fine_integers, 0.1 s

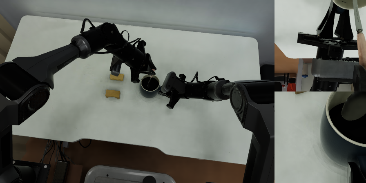R 371 -102 61, 20 66 -73, 95 -31 -1, 18. L 383 -44 210, -4 -64 -76, 100 -5 -1, 11. Camera 81 -30 848, 33 4 -94, 12 -99 0
37086,-10197,6140,-20805,-15028,-8139,1757,38264,-4423,21028,18676,17784,-6897,1127

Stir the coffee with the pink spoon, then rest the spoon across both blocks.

37095,-10193,6149,-20802,-15011,-8153,0,38398,-4424,20663,18642,17822,-6911,0
